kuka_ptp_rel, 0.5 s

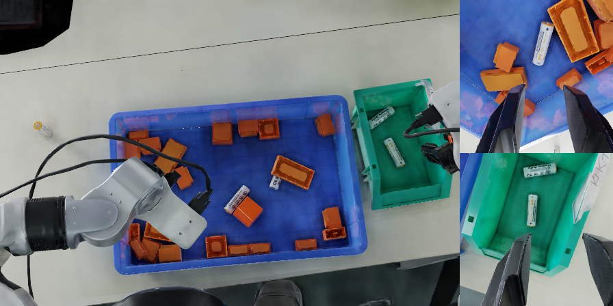R joints -44 -93 30 15 41 54 57, 279 -360 120, 39 12 -92, 40 -91 5, 40. L joints -92 49 -82 -30 1 43 -76, 241 49 84, 12 -4 -99, -69 71 -11, 30. Camera 75 -42 932, 26 -2 -97, -9 -100 0

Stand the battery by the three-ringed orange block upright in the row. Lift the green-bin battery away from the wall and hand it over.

R: PTP_REL {A1 -8.54, A2 5.34, A3 8.28, A4 -1.45, A5 -14.60, A6 -4.11, A7 9.52}
R: GRIP(40.9)
L: PTP_REL {A1 -5.31, A2 -3.75, A3 -6.09, A4 2.22, A5 -2.56, A6 -1.90, A7 1.55}
L: GRIP(30.3)
